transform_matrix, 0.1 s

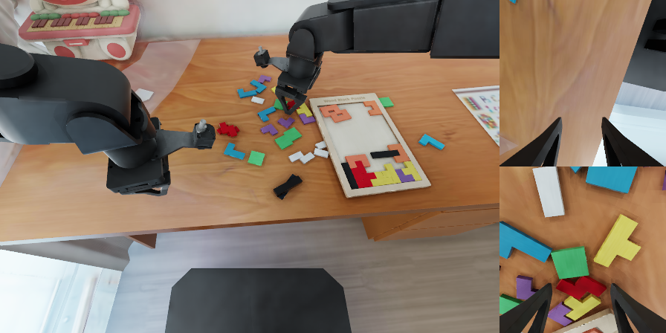R 628 -81 16, 0 0 -100, 89 -45 0, 61. L 383 175 79, 0 -1 -100, -97 -24 0, 41. Base. Camera 219 25 409, 50 0 -87, 0 -100 0
right matrix: 0.455 0.891 -0.002 0.628 0.891 -0.455 0.004 -0.081 0.002 -0.003 -1.000 0.016; gripper: 0.061
left matrix: 0.239 -0.971 0.003 0.383 -0.971 -0.239 -0.006 0.175 0.007 -0.001 -1.000 0.079; gripper: 0.041
base: 0.000 0.000 0.000

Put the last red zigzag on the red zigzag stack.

right matrix: 0.454 0.891 -0.002 0.628 0.891 -0.454 0.003 -0.081 0.002 -0.003 -1.000 0.012
left matrix: 0.240 -0.971 0.003 0.383 -0.971 -0.240 -0.006 0.176 0.007 -0.001 -1.000 0.079; gripper: 0.044
